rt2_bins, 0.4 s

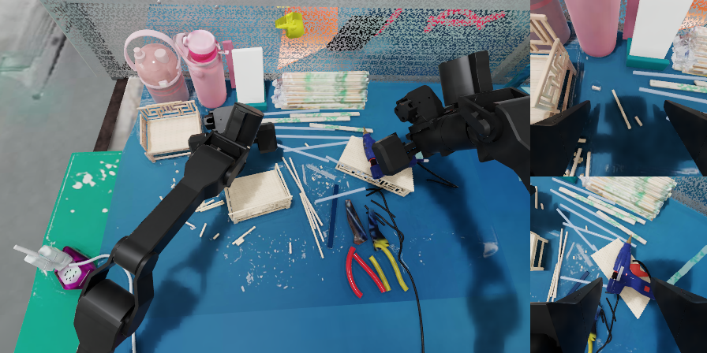R 474 -263 163, 37 18 -91, 42 -91 -1, 56. L 571 67 56, 70 -1 -71, 7 -99 9, 86. Camera 200 19 720, 37 -2 -93, -6 -100 0

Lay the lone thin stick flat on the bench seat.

0 128 128 128 128 128 128 90 130 129 112 130 128 129 167
